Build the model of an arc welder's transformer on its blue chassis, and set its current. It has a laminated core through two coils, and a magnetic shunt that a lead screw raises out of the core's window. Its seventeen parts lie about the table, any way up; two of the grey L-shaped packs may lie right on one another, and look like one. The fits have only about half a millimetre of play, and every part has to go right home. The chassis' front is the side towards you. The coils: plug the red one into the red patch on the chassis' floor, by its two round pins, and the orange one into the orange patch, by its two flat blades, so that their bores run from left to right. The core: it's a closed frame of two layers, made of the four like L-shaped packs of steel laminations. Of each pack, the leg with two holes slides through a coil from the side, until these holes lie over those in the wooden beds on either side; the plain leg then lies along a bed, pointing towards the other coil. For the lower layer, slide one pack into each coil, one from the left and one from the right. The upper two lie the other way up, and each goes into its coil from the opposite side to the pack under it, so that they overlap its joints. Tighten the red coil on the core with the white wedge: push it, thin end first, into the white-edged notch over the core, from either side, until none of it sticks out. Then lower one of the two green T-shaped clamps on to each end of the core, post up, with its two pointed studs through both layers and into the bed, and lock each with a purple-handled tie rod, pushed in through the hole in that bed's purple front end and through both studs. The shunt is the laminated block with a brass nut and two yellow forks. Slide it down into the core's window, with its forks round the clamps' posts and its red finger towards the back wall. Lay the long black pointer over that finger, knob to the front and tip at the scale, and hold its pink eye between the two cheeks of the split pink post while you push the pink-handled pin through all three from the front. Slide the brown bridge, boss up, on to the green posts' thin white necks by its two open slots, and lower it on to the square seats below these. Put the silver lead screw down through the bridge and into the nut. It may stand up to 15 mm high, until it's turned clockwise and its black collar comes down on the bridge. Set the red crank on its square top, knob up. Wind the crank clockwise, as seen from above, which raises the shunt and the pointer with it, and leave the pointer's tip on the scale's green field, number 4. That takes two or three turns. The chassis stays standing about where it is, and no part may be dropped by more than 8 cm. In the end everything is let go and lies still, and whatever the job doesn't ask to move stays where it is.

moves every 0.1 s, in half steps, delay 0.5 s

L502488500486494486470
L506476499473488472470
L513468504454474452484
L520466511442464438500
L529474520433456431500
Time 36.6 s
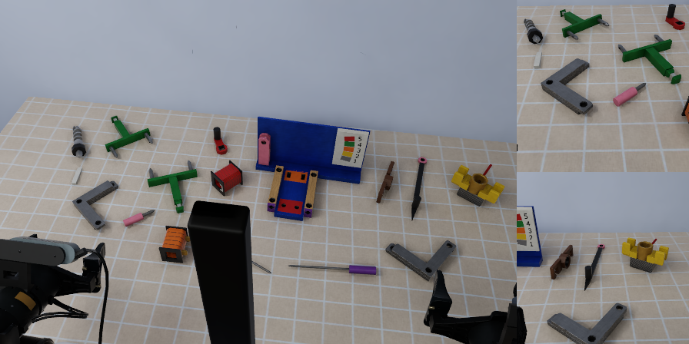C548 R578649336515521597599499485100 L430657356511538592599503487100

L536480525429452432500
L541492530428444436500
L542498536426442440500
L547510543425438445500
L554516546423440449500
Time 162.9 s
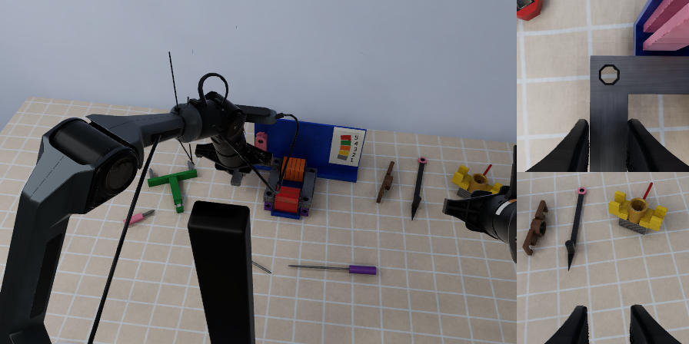C548 R585641361516570569597500477025 L492683417508593536598498483020

L521500491
L519494495
L519494495
L514492496
L516492496
L519494495
L521494495
L519494495
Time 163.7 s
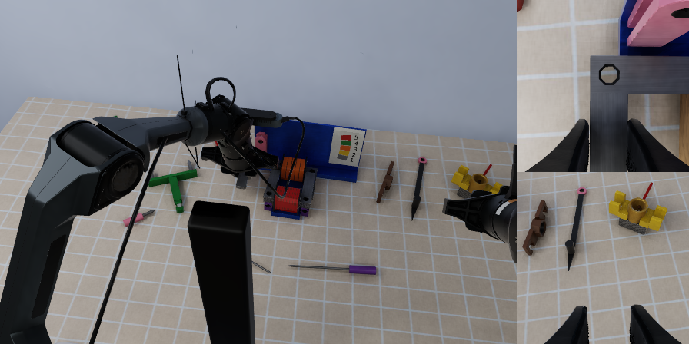C548 R585641361516570569597500477025 L495684416508593536598498482020

L516494496
L512494496499502496490
L504494499
L496494501
L490494503
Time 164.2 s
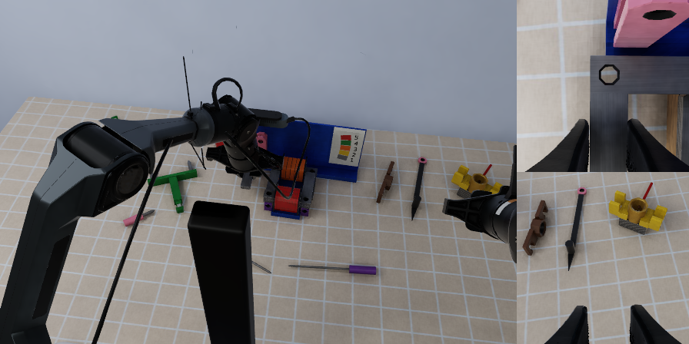C548 R585641361516570569597500477025 L497684416507593536598499483020

L490494503
L498494500
L506494497
L510494497
L512494498
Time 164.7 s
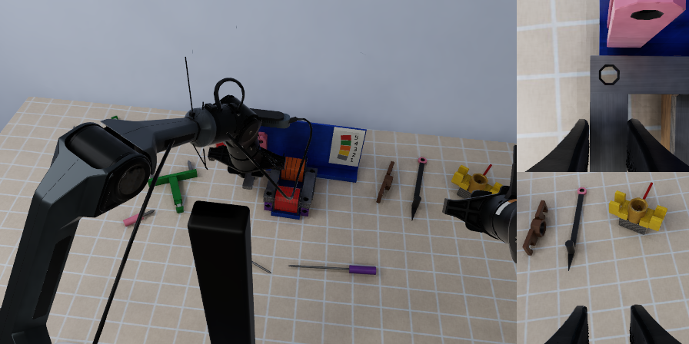C548 R585641361516570569597500477025 L498684416508593536598499482020

L518494497
L520494497
L523494494
L527494494
L529494494
L525494494
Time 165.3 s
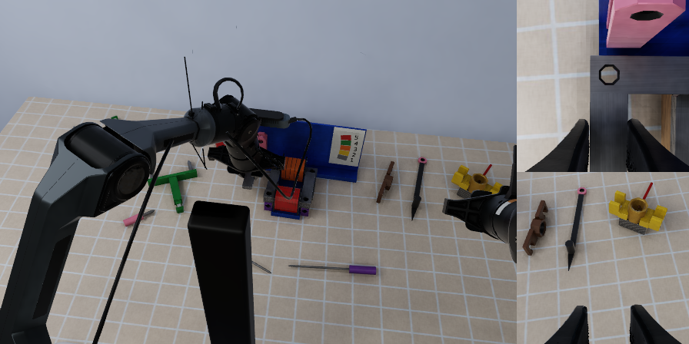C548 R585641361516570569597500477025 L498684416508593535598499481020

L525494494
L527494494
L529494494
L525494494
L525494494
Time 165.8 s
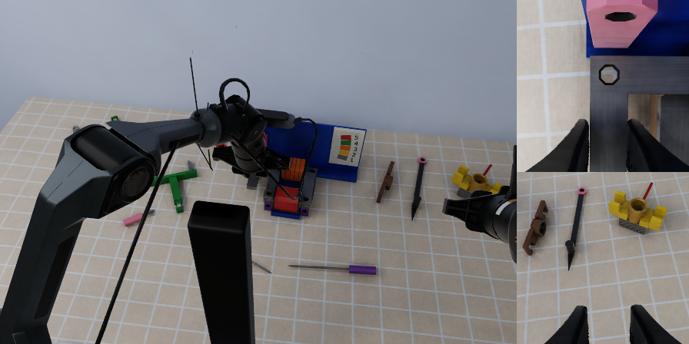C548 R585641361516570569597500477025 L500684415508593535598499482020

L527494494
L529494494
L529494494
L533494493
L536494495
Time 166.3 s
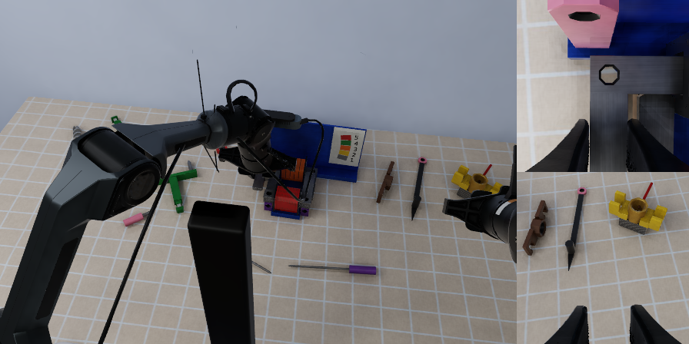C548 R585641361516570569597500477025 L503684415508593535598499482020

L536494495501500494490
L536494495501500494490
L524496496501498494490
L518496497501498494490
L516496498
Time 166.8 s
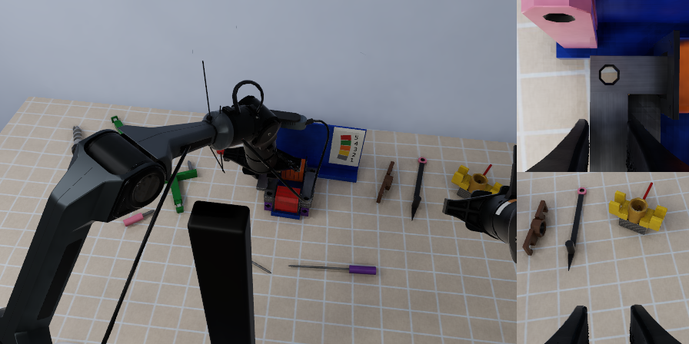C548 R585641361516570569597500477025 L505684415506593535598500481020

L514494498
L514496498
L514496498
L512496500
L512496500
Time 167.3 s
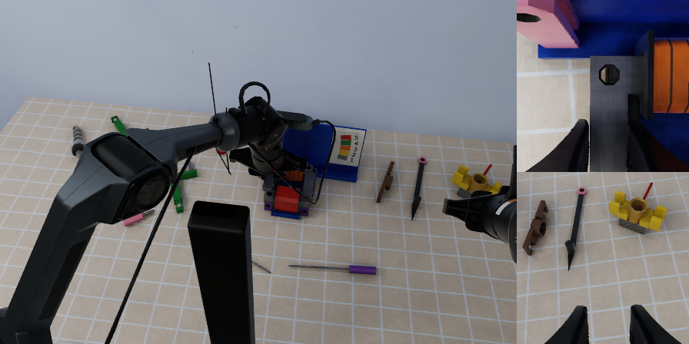C548 R585641361516570569597500477025 L508684414507593535598500482020

L510496500
L508496501
L506496501
L504496501
L502498502
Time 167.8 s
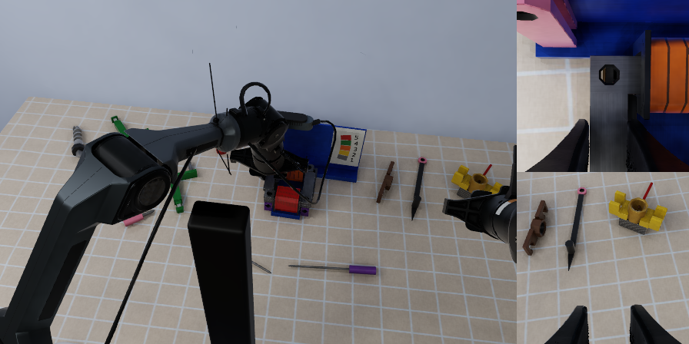C548 R585641361516570569597500477025 L508684414507593535598499482020

L502498502
hold
hold
hold
L500498500500500500514
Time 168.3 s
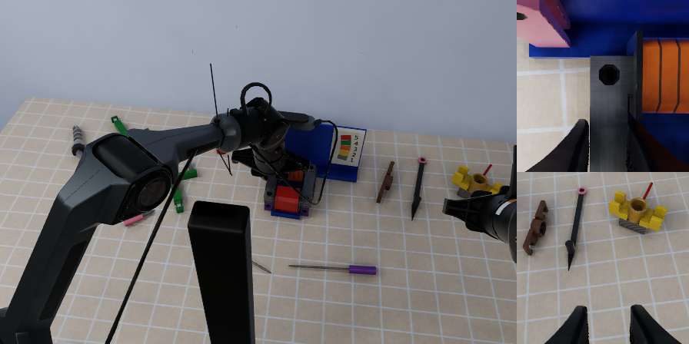C548 R585641361516570569597500477025 L509684414508593536598498482020

L502500500500500500514
L496502499498500502510
L487508496497500507500
L484482490497500507500
L481456483497500507500
L463432498503496506500
L443418513507492507500
L396430546514480510500
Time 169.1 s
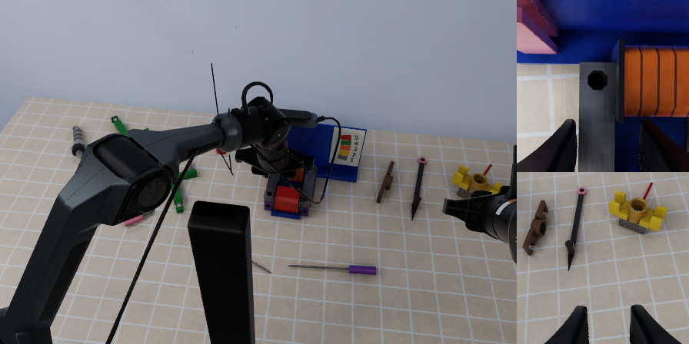C548 R585641361516570569597500477025 L512683414511592537598496482033

L359444572518470513500
L327454587522466515500
L320458590526466514500
L318460580526468514500
L317462572528470514500
L313464561528472514500
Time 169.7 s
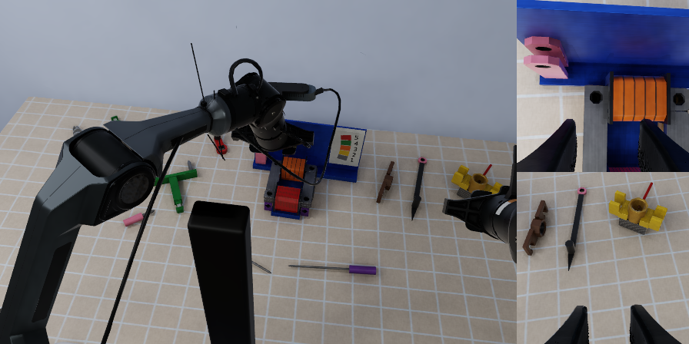C548 R585641361516570569597500477025 L509666418514588546599492485033

L310464551528474514500
L305468538526476514500
L302470526524480514500
L300480504521484515500
L298488488519488515500
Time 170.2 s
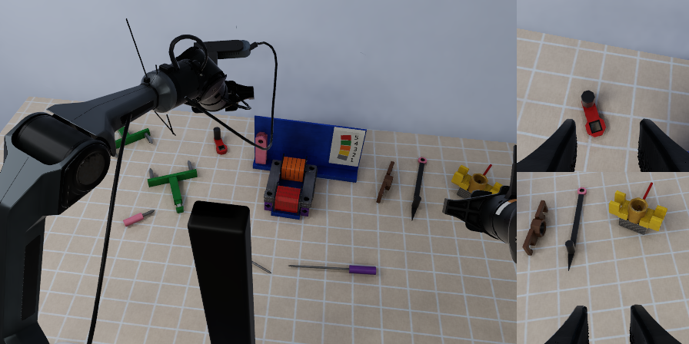C548 R585641361516570569597500477025 L479653437502574567600494504033

L306512459510494515500
L314530435504498514500
L340562405492504511500
L363586383483508507500
L397610368470512505500
